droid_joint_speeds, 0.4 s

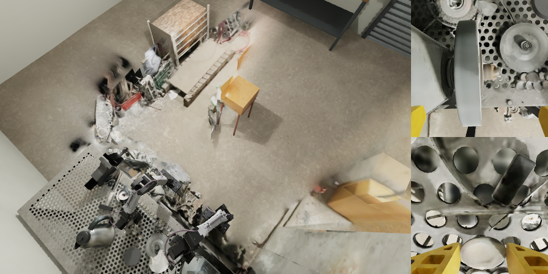R joints 0 108 69 -49 1 -2, 338 -231 25, 3 0 -100, 4 -100 0, 36. L joints -17 77 98 -84 -6 -13, 273 170 312, 47 -2 -88, -3 -100 0, 94. Camera 78 199 1639, -31 -25 -92, -63 78 0

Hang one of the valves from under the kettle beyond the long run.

[0.00, -0.01, 0.00, 0.00, 0.00, 0.00, 0.49, 0.00, 0.00, 0.00, 0.00, 0.00, 0.00, 0.00]
